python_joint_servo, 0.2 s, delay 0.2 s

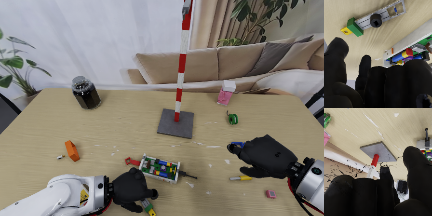R joints -95 11 49 -132 -34 17 -19, 343 -237 196, 9 41 -91, -95 -24 -20, 36, tips 6 -125 205, 16 -163 197, -4 -128 129, 4 -129 100, 23 -132 101. L joints 87 -41 -46 -106 65 -29 1, 261 48 62, -41 -35 -84, 65 -76 0, 33, tips -19 139 196, -6 175 189, -21 139 96, -6 135 87, 10 128 81. Camera 161 -12 621, 68 1 -74, 0 -100 -1
right.servo_j([-1.652, 0.188, 0.858, -2.296, -0.601, 0.289, -0.328])
right.gripper.move(0.036)
right.move_thumb(0.006, -0.125, 0.205)
right.move_index(0.016, -0.163, 0.197)
right.move_middle(-0.004, -0.128, 0.129)
right.move_ring(0.004, -0.129, 0.100)
right.move_little(0.023, -0.132, 0.101)
left.servo_j([1.524, -0.711, -0.802, -1.848, 1.131, -0.511, 0.017])
left.gripper.move(0.033)
left.move_thumb(-0.019, 0.139, 0.196)
left.move_index(-0.006, 0.175, 0.189)
left.move_middle(-0.021, 0.139, 0.096)
left.move_ring(-0.006, 0.135, 0.087)
left.move_little(0.010, 0.128, 0.081)

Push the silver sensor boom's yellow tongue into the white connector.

right.gripper.move(0.040)
right.move_thumb(0.006, -0.126, 0.205)
right.move_index(0.016, -0.163, 0.196)
left.servo_j([1.513, -0.756, -0.769, -1.748, 1.201, -0.537, 0.091])
left.gripper.move(0.037)
left.move_thumb(-0.018, 0.139, 0.196)
left.move_index(-0.005, 0.174, 0.189)
